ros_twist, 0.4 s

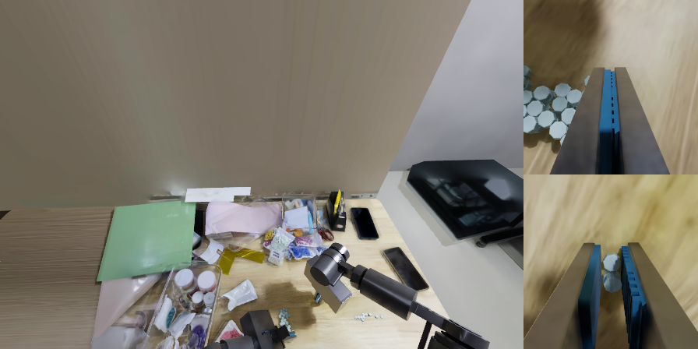R 357 -197 13, 0 0 -100, -85 -53 0, 11. L 248 -87 26, 27 -66 -70, -93 -38 0, 0. Base. Camera 55 0 843, 75 0 -66, 0 -100 0

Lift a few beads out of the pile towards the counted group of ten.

right_twist: {linear: {x: 0.002, y: 0.002, z: 0.008}, angular: {x: 0.01, y: -0.01, z: 0.00}}
right_gripper: {position: 0.014}
left_twist: {linear: {x: 0.000, y: 0.000, z: 0.000}, angular: {x: 0.00, y: 0.00, z: 0.00}}
left_gripper: {position: 0.000}
cmd_vel: {linear: {x: 0.000, y: 0.000}, angular: {z: 0.000}}
